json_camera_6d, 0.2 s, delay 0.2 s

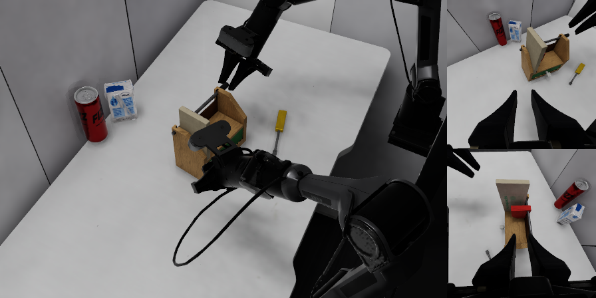R 9 -149 1211, -49 83 28, -75 -56 35, 17. L -20 38 1075, -39 -1 92, 84 -42 35, 26. Camera 1023, 0 -64 -77
{"right": {"position": [0.009, -0.149, 1.211], "rotation": [-0.445, 0.040, -0.895, -0.751, -0.561, 0.348], "gripper": 0.017}, "left": {"position": [-0.020, 0.038, 1.075], "rotation": [-0.383, -0.908, -0.168, 0.838, -0.418, 0.350], "gripper": 0.026}}

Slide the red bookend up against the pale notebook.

{"right": {"position": [-0.023, -0.133, 1.211], "rotation": [-0.436, 0.135, -0.890, -0.768, -0.571, 0.290], "gripper": 0.017}, "left": {"position": [-0.025, 0.067, 1.076], "rotation": [-0.320, -0.936, -0.150, 0.891, -0.351, 0.288], "gripper": 0.027}}
